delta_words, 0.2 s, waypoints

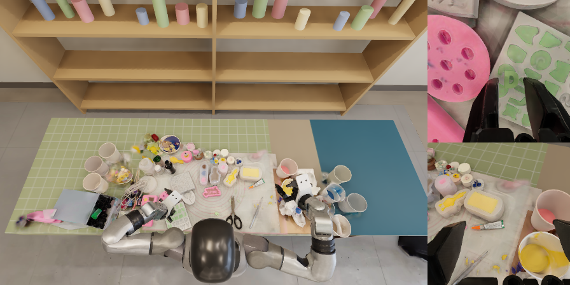R 288 814 239, -30 61 73, 94 5 34, 81. L -183 1003 165, 18 97 18, 72 -1 -69, 21. Camera 1024, 1 89 45, 100 -1 0

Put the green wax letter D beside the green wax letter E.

R right 0 L right 0 tipaway 0 open 1
